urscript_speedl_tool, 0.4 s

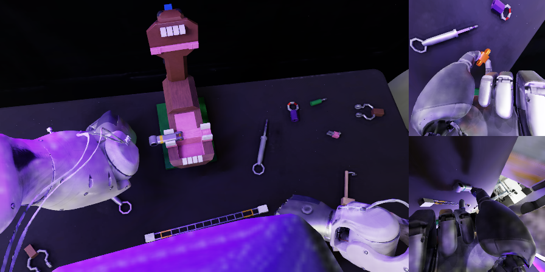R 131 758 97, -46 84 -29, 53 0 -85, 32, tips -49 -71 195, -47 -115 200, -27 -77 97, -7 -80 92, 12 -87 82. L -238 745 309, -58 81 6, 9 -1 100, 18, tips -45 78 187, -44 111 194, -27 81 96, -7 82 90, 12 88 79. Camera 798, 0 91 42, 100 0 0

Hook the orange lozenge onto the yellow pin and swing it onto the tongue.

speedl(in_tool([0.000, 0.000, 0.000, 0.00, 0.00, 0.00]), a=5) # right
rq_move(164) # right
set_thumb([0.000, 0.000, 0.000]) # right
set_index([0.000, 0.000, 0.000]) # right
set_middle([0.000, 0.000, 0.000]) # right
set_ring([0.000, 0.000, 0.000]) # right
set_little([0.000, 0.000, 0.000]) # right
speedl(in_tool([-0.005, 0.005, -0.120, -0.04, -0.70, -0.15]), a=5) # left
rq_move(250) # left
set_thumb([0.000, 0.000, 0.000]) # left
set_index([0.000, 0.000, 0.000]) # left
set_middle([0.000, 0.000, 0.000]) # left
set_ring([0.000, 0.000, 0.000]) # left
set_little([0.000, 0.000, 0.000]) # left
